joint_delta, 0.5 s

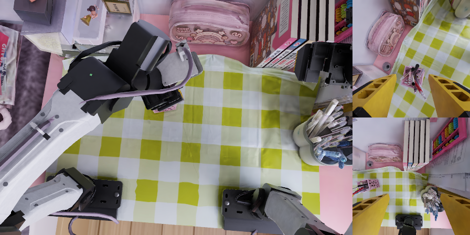R joints -12 76 97 -84 -6 -11, 272 -272 319, 47 2 -88, 1 -100 -2, 94. L joints -35 76 66 -48 8 28, 263 21 201, 36 -41 -84, -88 -46 -15, 61. Camera 49 -8 801, 21 2 -98, 7 -100 0

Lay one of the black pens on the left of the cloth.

L498513462551501491464
